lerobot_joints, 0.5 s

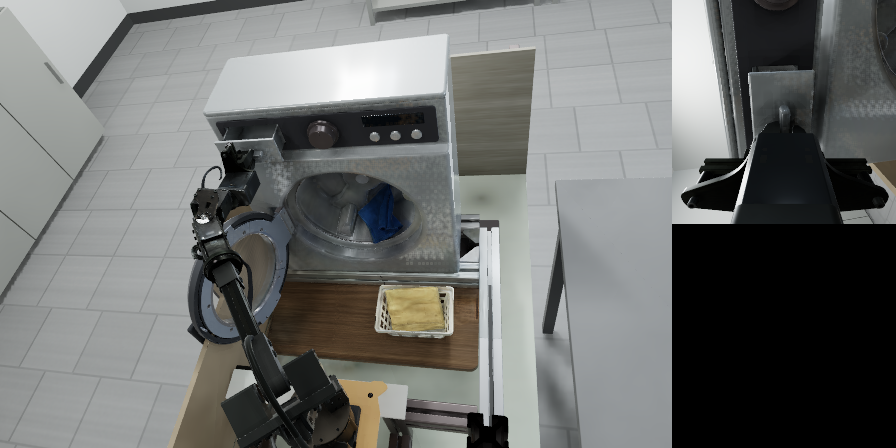R joints 38 -29 30 -75 37 169, 297 114 427, 98 2 -18, -18 0 -98, 8. Camera -199 -253 927, 57 30 -77, 19 -95 -24
{"j1.pos": 38.2, "j2.pos": -28.9, "j3.pos": 30.0, "j4.pos": -75.2, "j5.pos": 37.4, "j6.pos": 169.5, "grip.pos": 15}

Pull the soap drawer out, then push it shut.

{"j1.pos": 43.0, "j2.pos": -33.3, "j3.pos": 32.6, "j4.pos": -74.9, "j5.pos": 42.7, "j6.pos": 168.5, "grip.pos": 0}
